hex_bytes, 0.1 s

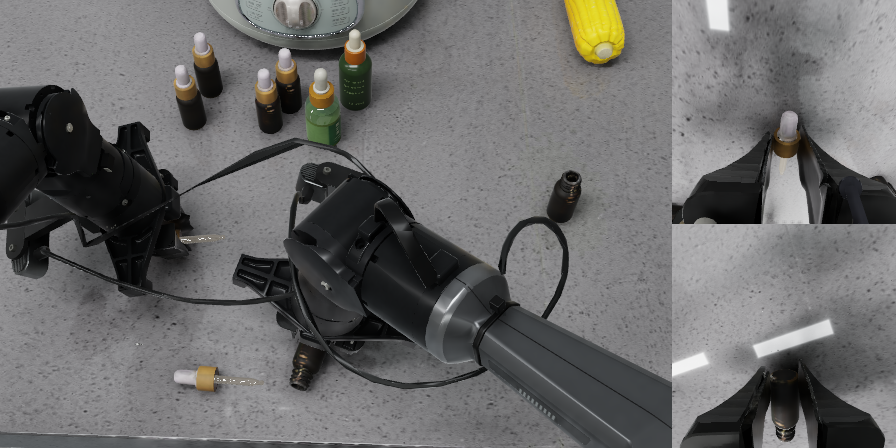R -28 671 305, -12 97 19, 94 18 -30, 21. L -159 671 389, 26 95 15, -9 -13 99, 19. Camera 690, -2 86 51, 100 2 0

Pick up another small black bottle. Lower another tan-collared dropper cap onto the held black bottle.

8057F97D58067FE807DF07FC8067E48037FF809E65
